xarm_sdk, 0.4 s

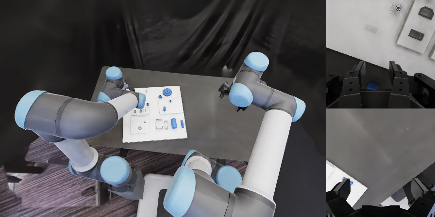R 334 -250 306, 0 2 -100, -68 -73 -1, 85. L 433 319 59, 0 0 -100, -87 -50 0, 35. Camera -151 37 1080, 48 3 -87, 8 -100 1
right.set_servo_cartesian([334.2, -249.9, 306.0, -179.4, 0.6, -42.8])
right.set_gripper_position(849)
left.set_servo_cartesian([432.9, 319.1, 58.6, -180.0, -0.2, -60.1])
left.set_gripper_position(350)

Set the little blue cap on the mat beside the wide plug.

right.set_servo_cartesian([334.1, -249.9, 305.9, -179.4, 0.6, -42.8])
left.set_servo_cartesian([445.5, 278.4, 58.7, -179.9, 0.0, -40.0])
left.set_gripper_position(348)
